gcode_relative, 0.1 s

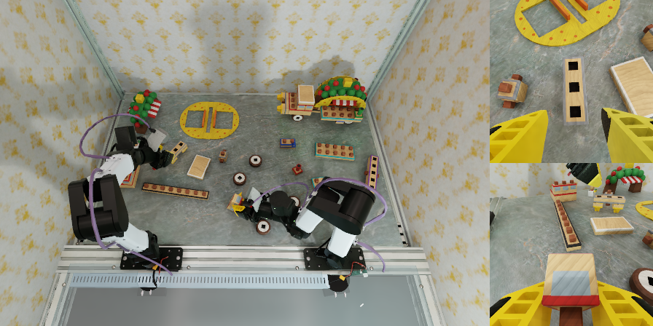R 178 21 69, 35 89 -28, 93 -37 0, 31. L 371 294 92, 59 -40 -70, -57 -82 0, 50. Camera -165 3 954, 49 -1 -87, 0 -100 1

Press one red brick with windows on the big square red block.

T1 G91 G1 X1.0 Y1.1 Z9.2 A-0.1 B0.5 C-0.2 S0.0
T2 G91 G1 X0.0 Y0.0 Z0.0 A0.0 B0.0 C0.0 S50.3
